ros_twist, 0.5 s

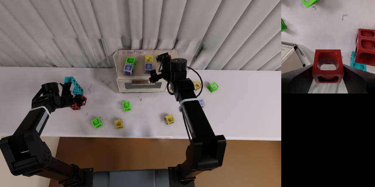R 497 -147 277, 73 35 -59, -39 92 6, 70. L 384 284 144, 41 -30 -86, 5 95 -31, 44. Camera 56 -47 960, 41 -1 -91, -1 -100 0

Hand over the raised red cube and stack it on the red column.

right_twist: {linear: {x: 0.085, y: -0.059, z: 0.014}, angular: {x: -0.09, y: 0.10, z: -0.24}}
right_gripper: {position: 0.071}
left_twist: {linear: {x: 0.018, y: 0.089, z: -0.002}, angular: {x: 0.33, y: -0.11, z: 0.09}}
left_gripper: {position: 0.024}
